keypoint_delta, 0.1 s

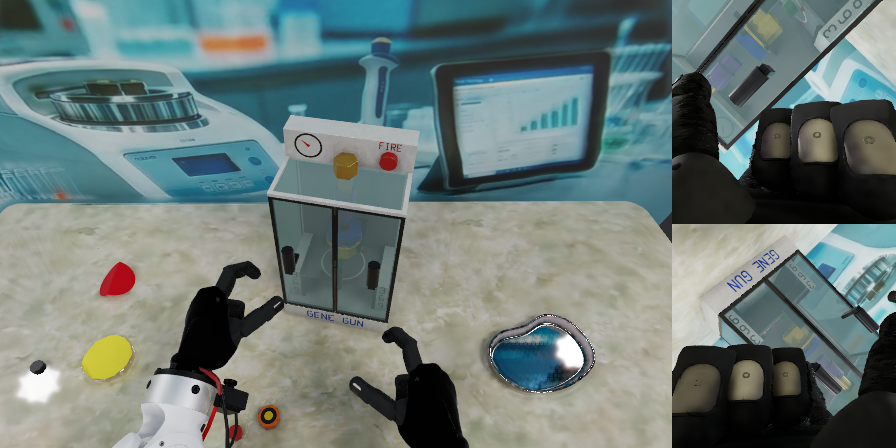R 59 578 275, -82 14 55, -56 -4 -83, 68, tips -58 -85 212, -56 -174 212, -15 -109 143, -2 -110 132, 8 -111 124. L -104 512 357, 82 2 57, -57 6 82, 49, tips -38 98 211, -37 168 211, -10 112 139, 3 112 130, 13 114 120. Camera 715, 0 72 70, 100 0 0

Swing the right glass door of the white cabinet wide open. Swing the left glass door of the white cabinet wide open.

R490477505538485519529490564t507493501i507506500 L513492523495493500488500521t504505499i504496499
